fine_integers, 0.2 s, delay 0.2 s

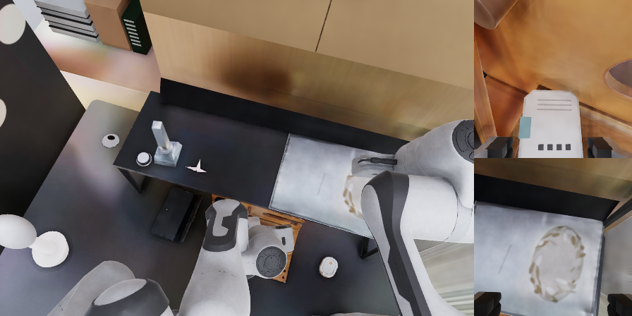R 330 -313 433, 23 -1 -97, -2 -100 0, 78. L 271 -38 92, 45 11 -89, 21 -98 -1, 54. Camera 8 6 1133, 43 2 -90, 8 -100 1
33010,-31332,43330,31160,-296,3699,7782,27108,-3849,9234,-29764,-3148,-7323,5415

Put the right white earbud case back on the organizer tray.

33008,-31330,43325,31160,-295,3697,7799,26785,-3889,9221,-29862,-2984,-7142,5123
